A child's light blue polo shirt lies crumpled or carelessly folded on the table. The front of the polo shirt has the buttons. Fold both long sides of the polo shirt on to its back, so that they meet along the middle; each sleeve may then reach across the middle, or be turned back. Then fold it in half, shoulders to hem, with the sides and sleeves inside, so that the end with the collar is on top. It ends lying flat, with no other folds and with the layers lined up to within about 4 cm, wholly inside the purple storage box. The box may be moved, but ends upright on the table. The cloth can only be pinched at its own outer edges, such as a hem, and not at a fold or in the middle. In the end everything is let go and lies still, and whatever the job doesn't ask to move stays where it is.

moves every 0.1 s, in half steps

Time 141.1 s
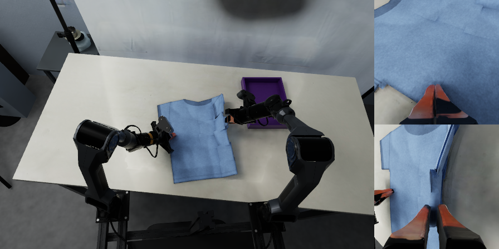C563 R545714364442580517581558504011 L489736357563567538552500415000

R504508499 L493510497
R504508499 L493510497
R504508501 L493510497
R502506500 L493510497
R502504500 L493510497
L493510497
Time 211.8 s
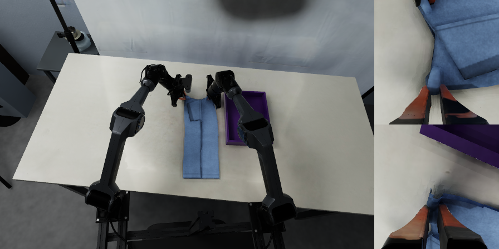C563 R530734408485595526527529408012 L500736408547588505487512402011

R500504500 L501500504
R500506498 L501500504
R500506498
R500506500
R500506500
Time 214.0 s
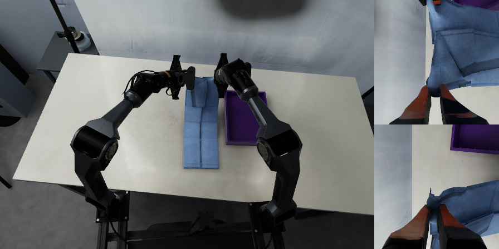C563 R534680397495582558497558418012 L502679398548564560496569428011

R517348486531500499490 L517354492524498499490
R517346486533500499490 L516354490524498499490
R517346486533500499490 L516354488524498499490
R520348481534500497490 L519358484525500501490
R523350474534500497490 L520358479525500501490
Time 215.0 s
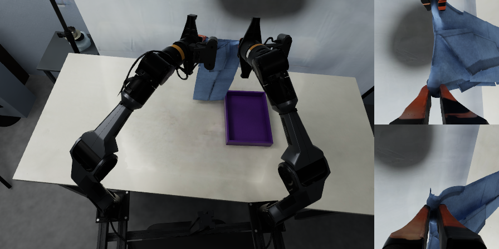C563 R543626387496552586496585448012 L513624388550539578496590457011

R552378446536498496490 L547392453526496498490
R560420446526498496490 L558440455520494500490
R573456449516500497490 L564478457516496500490
R575482451510500498490 L571500460515496501490
R550490467506498499490 L552506476510496500490
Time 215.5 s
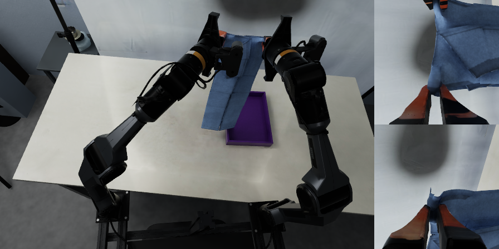C563 R556612375497540592498592460012 L525609376550526583497596472011

R548490467506496499490 L554506476512496499490
R555488461506496499490 L561502468514496499490
R565490453506498501490 L571500460516498499490
R545486463508498500490 L555500472512498497490
R545486463508498500490 L553498470512498497490
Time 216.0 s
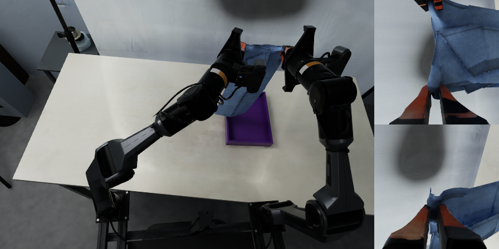C563 R568613367497540591497591459012 L538611368550520584496598480011

R553488462508498500490 L556492465514496497490
R562488456508498498490 L561492460514496497490
R545486463508496498490 L550494468512498497490
R536486470508496498490 L542498475510498498490
R531492473506498499490 L535496480509496496490
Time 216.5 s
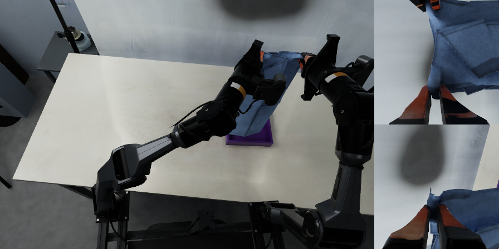C563 R579612360497539592497592461012 L549611361551513585496599487011

R531496473 L531494481509496496490
R525494476 L529496481507496496490
R522494479 L524496487508496498490
R517494482 L518496490506496499490
R513494485 L514496491506496499490
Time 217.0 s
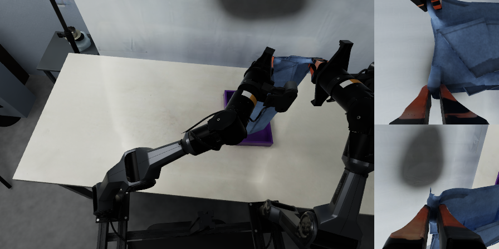C563 R584612356497538592497592462012 L554611357551510586497599490011

R513494487 L512496491506496499490
R513494487 L512496491506496499490
R513494485 L514496491506496499490
R508496488 L509498496506496501490
R503496493 L504498499
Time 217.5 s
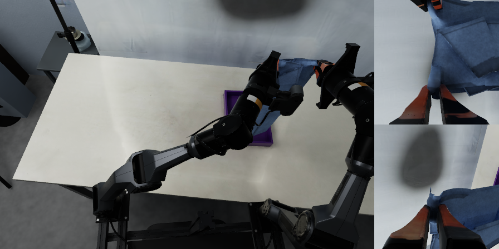C563 R587612354496538592498592462012 L557611355550508586497600492011

R501494496
R501494496
R501494496
R499494496
R500494498
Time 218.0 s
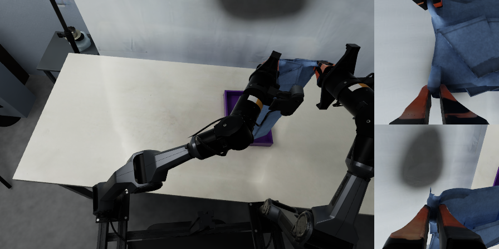C563 R587612353496538592498592462012 L557610355549507587496600494011

R500494500
R502496500
R502496502
R502496502
hold
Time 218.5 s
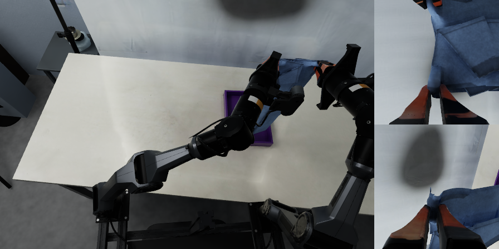C563 R587611353496537593498593463012 L557610355549507587497600494011

hold
hold
hold
hold
hold
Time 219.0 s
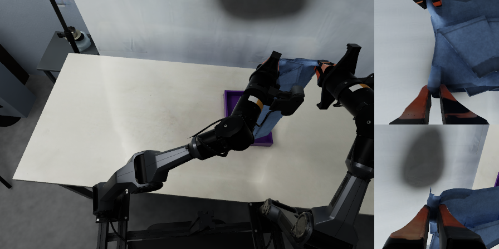C563 R587611353496537593498593463012 L557610355549507587497600494011

hold
hold
hold
hold
hold
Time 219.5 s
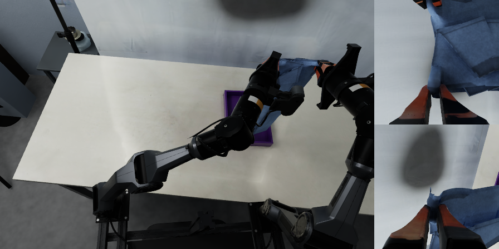C563 R587611353496537593498593463012 L557610355549507587497600494011

hold
hold
hold
hold
hold
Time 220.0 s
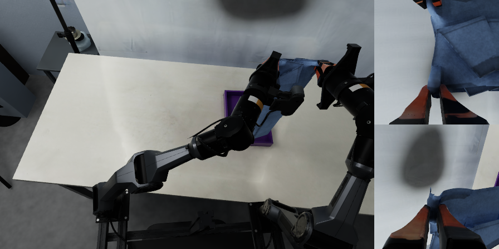C563 R587611353496537593498593463012 L557610355549507587497600494011

hold
hold
hold
hold
hold
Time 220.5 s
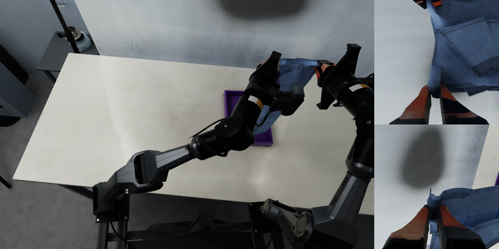C563 R587611353496537593498593463012 L557610355549507587497600494011

hold
hold
hold
hold
hold
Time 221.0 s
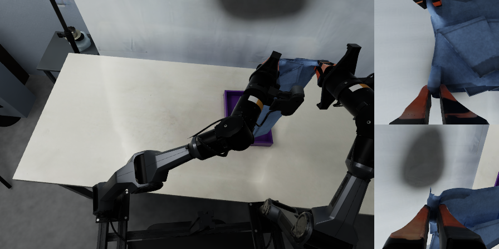C563 R587611353496537593498593463012 L557610355549507587497600494011

hold
hold
hold
hold
hold
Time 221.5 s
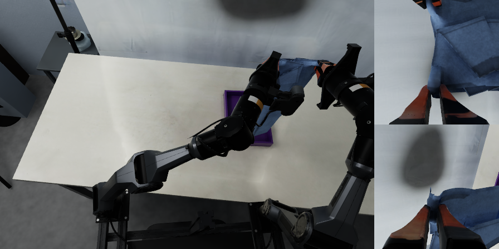C563 R587611353496537593498593463012 L557610355549507587497600494011

hold
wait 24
R500530500496502501490 L500530500485500499490
R500560500490502500490 L500560500471500500490
R498570500490504500490 L500568500469500501490
R499570515487504499490 L498570517469500501490
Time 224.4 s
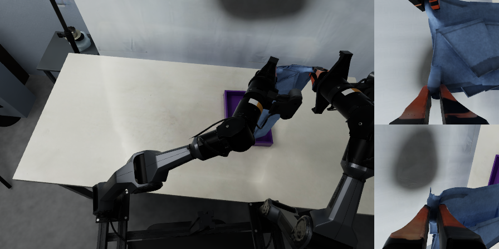C563 R587618354497541591496591459012 L558618355549516586496599484011

R501566531485506497490 L496566536471500498490
R501568543483508498490 L493566551471500498490
R503554534485506499490 L491542541481500498490
R504556544487506499490 L495540544483500498490
R501558553487504499490 L501542551485502497490
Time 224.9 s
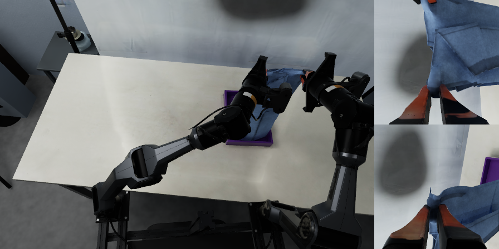C563 R587629360500548588495588452012 L557630362547530583496595468011

R500566566487504499490 L505550560483504498490
R501556551487504499490 L505544552487504499490
R502558549489504498490 L505548552490504500490
R501560553489504498490 L506550554492504500490
R501568561489504498490 L509558559492504500490
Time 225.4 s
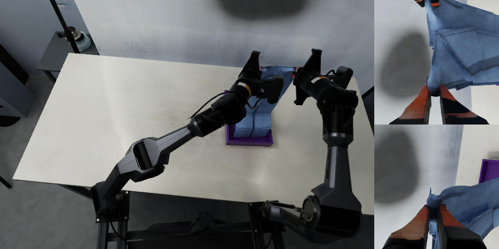C563 R588640373503554584494584446012 L557640374548537580497591459011

R500558547491502498490 L505552552494502501490
R500558547491502498490 L505554552494502501490
R499560551493500497490 L506556554
R499566560493500497490 L505562560494504499490
R500554545493500497490 L504550548
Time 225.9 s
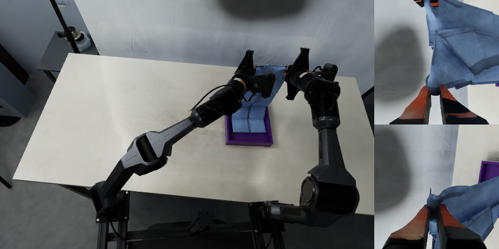C563 R588650383504557582494582443012 L557650384548540578496590456011

R499556543 L502552549
R498558548 L503554553
R498564558497502497490 L505558560498502498490
R497554544 L501548551
R495556544502502498490 L501550551
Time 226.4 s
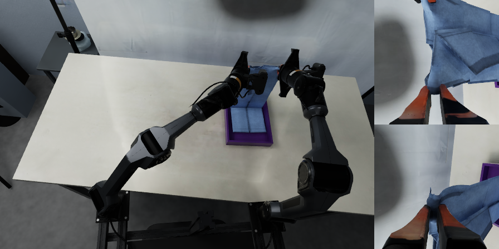C563 R589663394505559580493581441012 L557664395547544577495588453011

R497556550505502497490 L501546553
R495562554505502497490 L504544556
R497556542 L500538549
R495550534 L499536543
R494544530501498496490 L501528534505504497490
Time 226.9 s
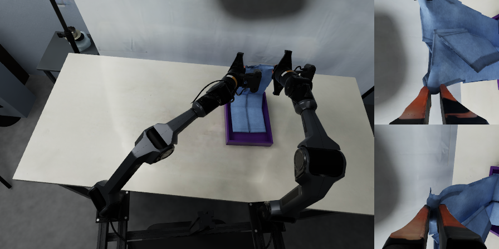C563 R590673403507557582492582444012 L557675404547544577495588453011

R494538528 L503522530507504496490
R493532522 L502518526507502496490
R493528516 L499518525
R493524514 L497516523
R492520512 L496514521
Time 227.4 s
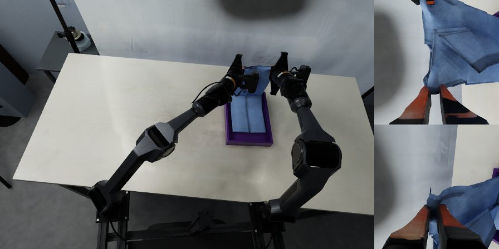C563 R590679407507556582493583444012 L558680408548542577495589455011

R492516512 L496508519503500497490
R492514512 L496502517505502497490
R492512512 L498502517505502497490
R492510510 L497504515
R491504506 L496500511
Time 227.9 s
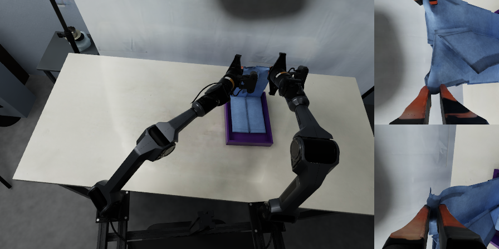C563 R590682409508556582493583444012 L558682410548540578495590457011

R490502502 L496498509
R490500500 L495494507
R492500500 L495492507
R492500500 L495494507
R494500499 L495494507
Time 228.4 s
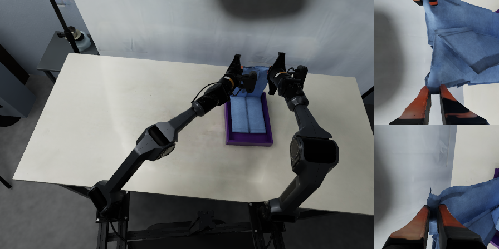C563 R589682410507556582494583444012 L558682411548539578496590457011

R496500499 L497496505
hold
hold
hold
hold
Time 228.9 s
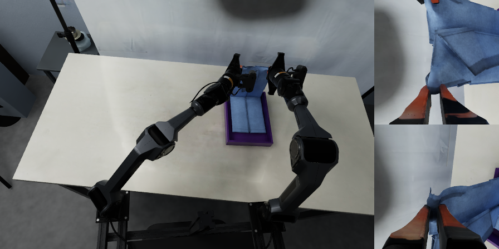C563 R589682410507556582495583444012 L557682412548539578496590457011

hold
hold
hold
R500494471504500501490 L499492469
R497488441510500500490 L499484441
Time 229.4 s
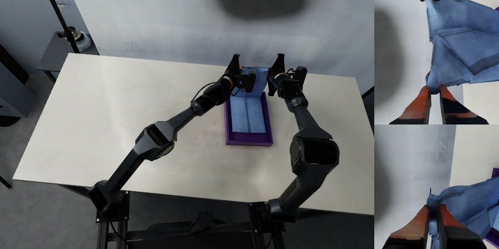C563 R589682407507556583495583444012 L556683410548540578496590456011

R499484439510500500490 L499482439
R498490437510502500490 L506486425
R499504431508502500490 L507502419
R501512438506502501490 L503510430500500498490
R501522440 L504522434
